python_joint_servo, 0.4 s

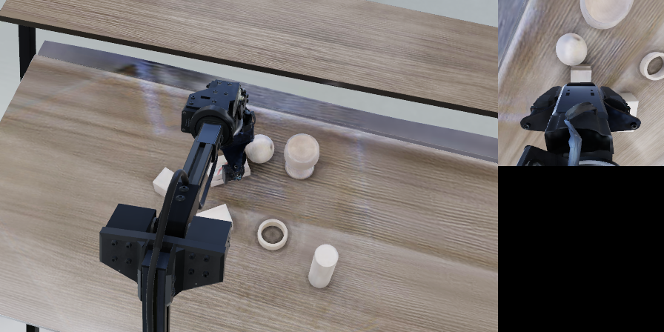R joints 4 32 -4 2 62 61, 392 35 51, 0 1 -100, -84 -54 0, 51. Camera -8 -99 852, 44 11 -89, 24 -97 0
arm.servo_j([0.077, 0.559, -0.069, 0.031, 1.085, 1.058])
arm.gripper.move(0.051)

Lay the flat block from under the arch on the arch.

arm.servo_j([0.078, 0.579, -0.051, 0.031, 1.044, 1.060])
